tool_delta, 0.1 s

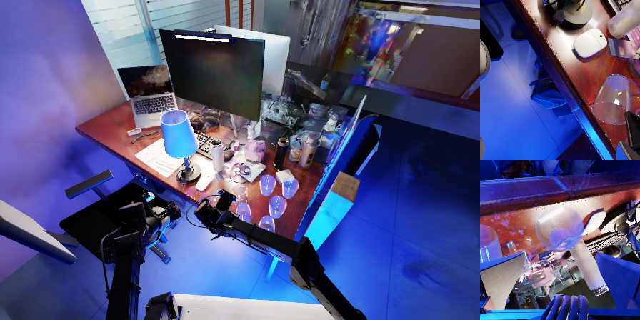R -98 751 427, -11 65 75, -86 -44 25, 87. L -275 657 349, 7 66 75, 85 -44 31, 87. Camera 846, 0 73 69, 100 0 0

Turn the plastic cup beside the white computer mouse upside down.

R503504503498500502500 L507499495498503497501
